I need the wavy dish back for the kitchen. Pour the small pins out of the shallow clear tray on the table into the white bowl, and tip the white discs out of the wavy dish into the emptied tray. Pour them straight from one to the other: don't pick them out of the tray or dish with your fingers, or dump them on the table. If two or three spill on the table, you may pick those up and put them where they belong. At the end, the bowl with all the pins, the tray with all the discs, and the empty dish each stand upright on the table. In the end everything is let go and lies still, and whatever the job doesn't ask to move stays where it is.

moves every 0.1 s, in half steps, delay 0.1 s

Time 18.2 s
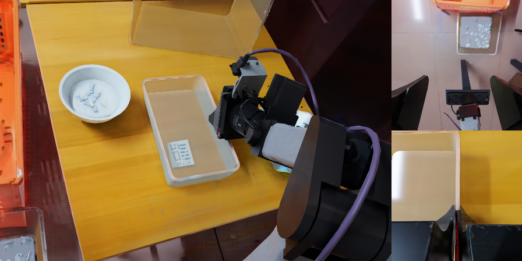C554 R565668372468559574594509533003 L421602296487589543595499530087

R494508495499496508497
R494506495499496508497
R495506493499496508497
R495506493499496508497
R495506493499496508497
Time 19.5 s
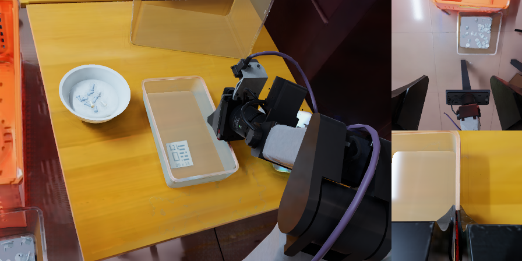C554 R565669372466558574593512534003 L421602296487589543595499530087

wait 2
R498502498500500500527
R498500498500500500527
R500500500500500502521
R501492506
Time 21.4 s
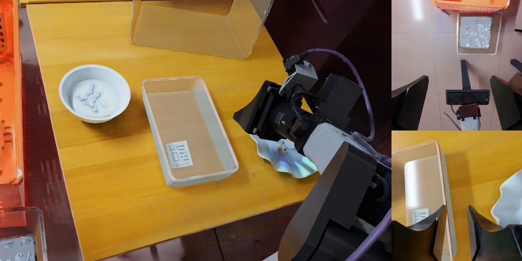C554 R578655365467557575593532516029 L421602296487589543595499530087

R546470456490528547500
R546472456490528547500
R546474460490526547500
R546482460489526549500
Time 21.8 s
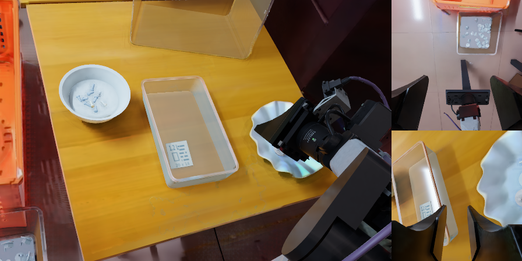C554 R588653358468555577585552498029 L421602296487589543595499530087

R546490460487526551500
R544500456485526553500
R544500458485526553500
R544500458487526551500
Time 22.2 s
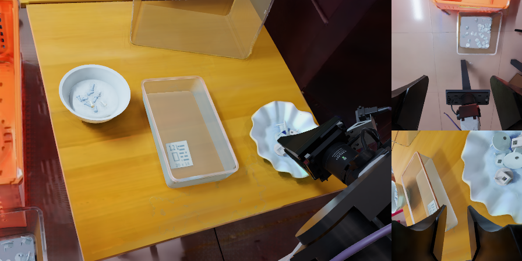C554 R599653351470552580571568482029 L421602296487589543595499530087

R544500460487526551500
R542502458487526553500
R542504460485528553500
R540506461487526553500
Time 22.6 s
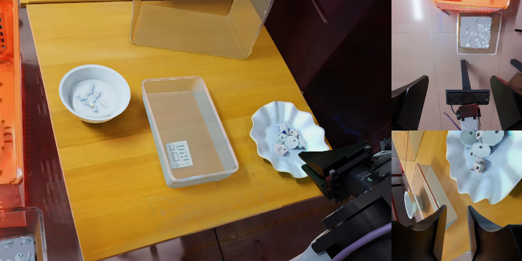C554 R610655345472551582551580468029 L421602296487589543595499530087

R520502474490518543500
R514504479490516539500
R508502481493514535500
R512502481493514533500
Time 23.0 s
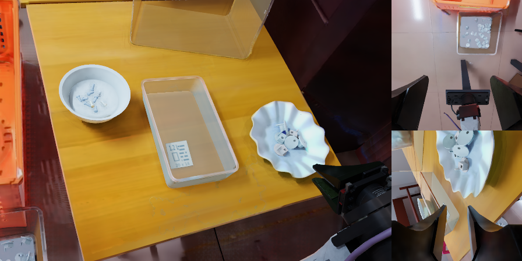C554 R616657340473550582534585459029 L421602296487589543595499530087

R512502483493512530500
R505502488496510526500
R501502492496508522500
R499504494496506522500
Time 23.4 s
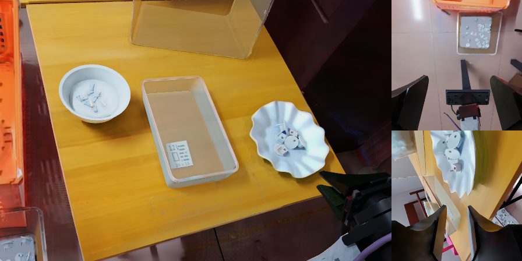C554 R620659338474550582524586455029 L421602296487589543595499530087

R501506494496506520500
R498502496498504518500
R496502496499504516500
R496502498499504516500
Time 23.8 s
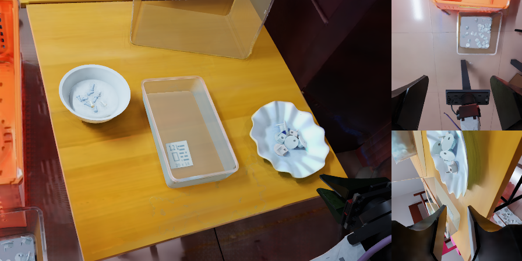C554 R621661337474550582521586454029 L421602296487589543595499530087

R494500499499504514500
R494498499499502514500
R494494499501502512500
R494494499501502510500
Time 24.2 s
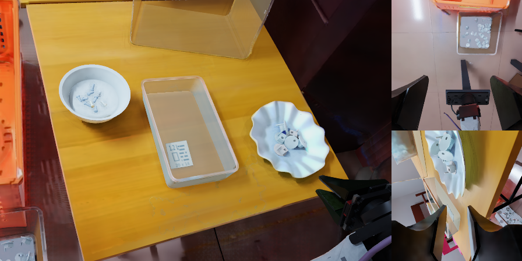C554 R621662337473550582519586453029 L421602296487589543595499530087

R494494499501502510500
R494494499501502510500
R494496499499502510500
R494496497499502508500
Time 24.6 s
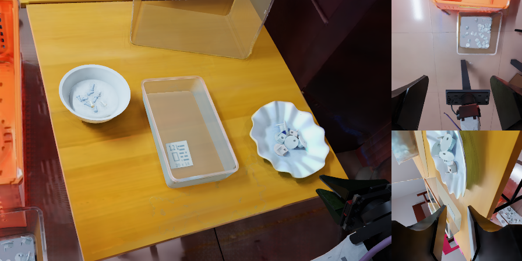C554 R621662337473549583517587454029 L421602296487589543595499530087

R496498498499500506500
hold
hold
hold
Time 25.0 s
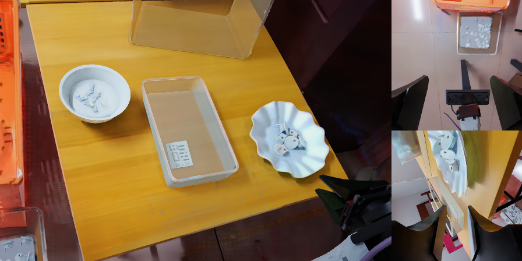C554 R620661337472548583514587454029 L421602296487589543595499530087

hold
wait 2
R500512502
R500524502
R497540508
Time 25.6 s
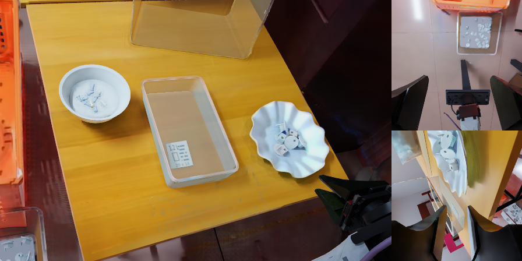C554 R620662337471548583513587453029 L421602296487589543595499530087

R495550514
R490548525501498494500
R487542537501500494500
R483530551503498492500
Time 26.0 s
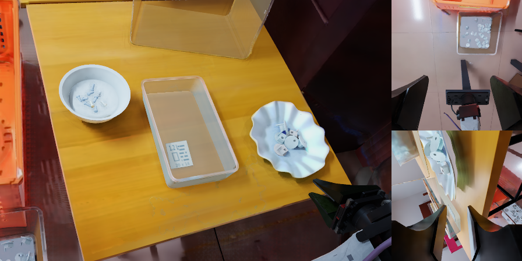C554 R619667338471548582511587453029 L421602296487589543595499530087

R485524555501500492500
R489518551501502492500
R492516547501502494500
R494516540499504494500
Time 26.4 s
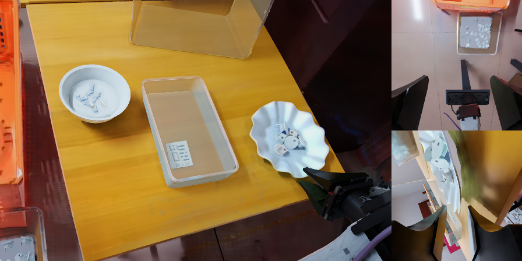C554 R616669345469547583512588454029 L421602296487589543595499530087

R497516534497504492500
R498518524497504492500
R500516518497504492500
R501514512499502492470
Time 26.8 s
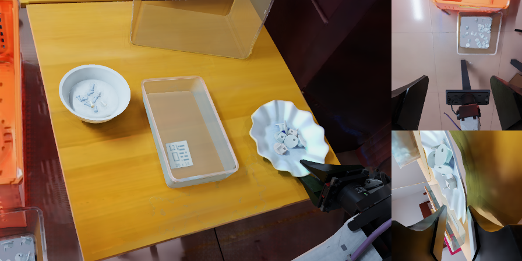C554 R616669349470547583512588454029 L421602296487589543595499530087

R499514510499502492470
R497514508499500492485
R497510508501500494495
R497506510503498494495
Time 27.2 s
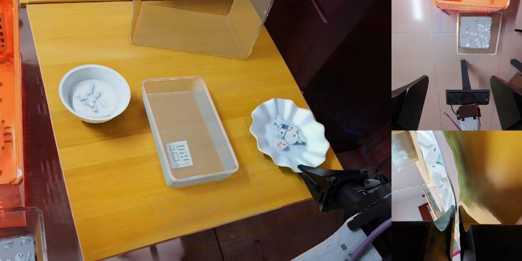C554 R616670350471549582512587453005 L421602296487589543595499530087

R499504506501500494495
R502496504
R502486500
R504468500
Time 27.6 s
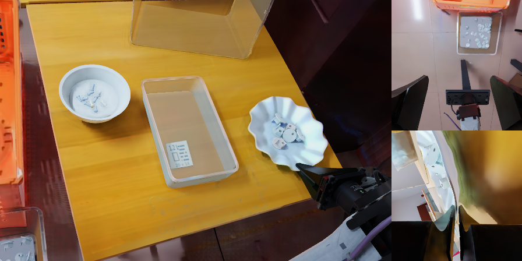C554 R615671351471548583513587453005 L421602296487589543595499530087

R504450500
R504432500
R504414500
R506408503
R506410505506498497495
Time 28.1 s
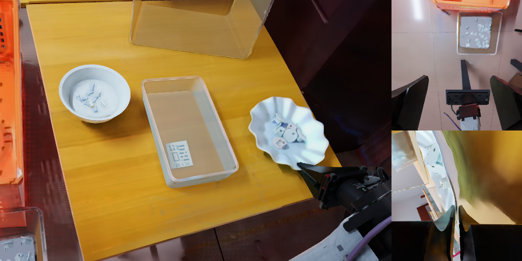C554 R615668350472551581512586450005 L421602296487589543595499530087

R504426504506498499495
R502442502506498499495
R500448502506498499495
R502448504508498497495
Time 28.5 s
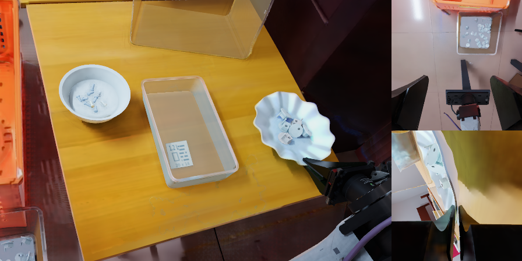C554 R615664350472551581512586450005 L421602296487589543595499530087

R504448504508498497495
R504448504508498497495
R506452505509498495495
R504466504508498497495
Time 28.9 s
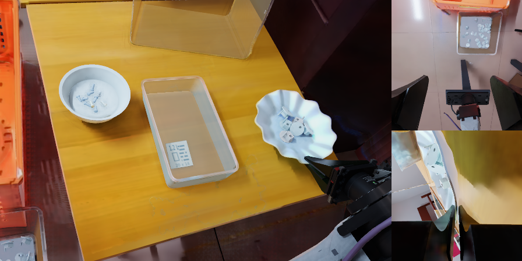C554 R616661350472551581513586450005 L421602296487589543595499530087

R498484502
R496498500
hold
hold
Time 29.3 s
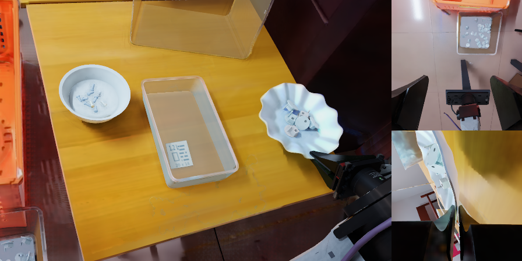C554 R616657351473549582514587453005 L421602296487589543595499530087

hold
R500504498
R500504498
R500506498
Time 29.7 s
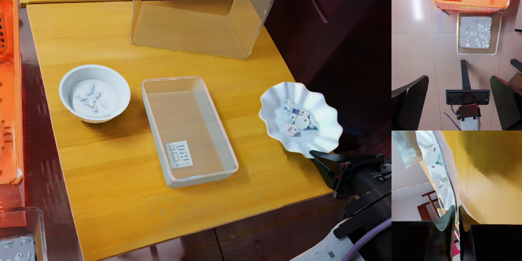C554 R616657351472549583514587453005 L421602296487589543595499530087

R500506500
R500506500
R500504500
R479508490498496496495
R458510480497492492495
R427488467496484480495
R405456463497476468495
R400436469498468458495
R402440471496466455495
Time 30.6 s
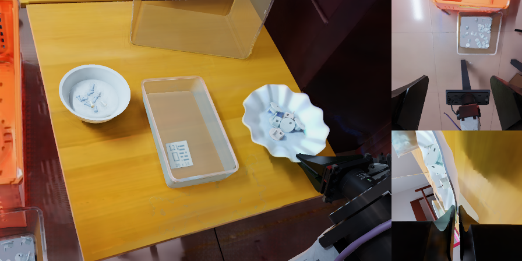C554 R605654347469551580524586455005 L421602296487589543595499530087

R420464477492468457495
R432484478486470459495
R455494486486476457495
R474490494488482453495
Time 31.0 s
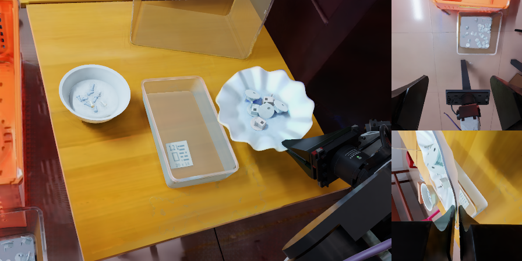C554 R592644346466556575549579463005 L421602296487589543595499530087

R490480497493488449495
R498472502497494447495
R500470500499498448495
R498470500499502448495
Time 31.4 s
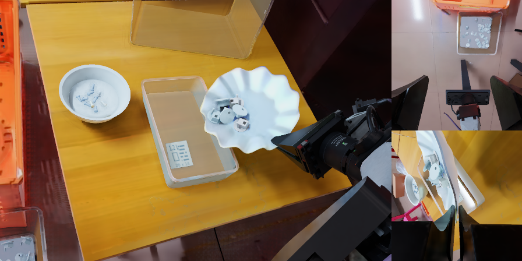C554 R586640346472564571568566468005 L421602296487589543595499530087

R496474498499506448495
R496478496499508448495
R497484494499510448495
R499490494497512449495
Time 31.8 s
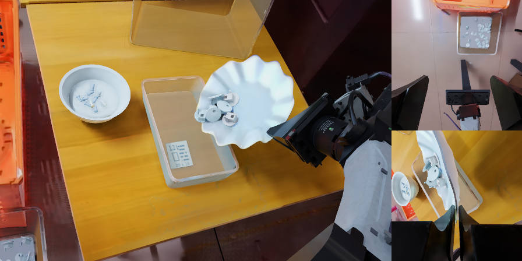C554 R582635346482567572581552472005 L421602296487589543595499530087

R506494497498514456495
R514494499499518462495
R520496500499520466495
R524496502501520470495
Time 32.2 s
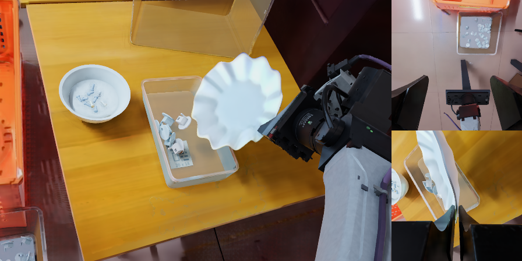C554 R577633345492570571589538474005 L421602296487589543595499530087

R524494502503518470495
R524492502505518470495
R524490504504516474495
R528490507506516480495
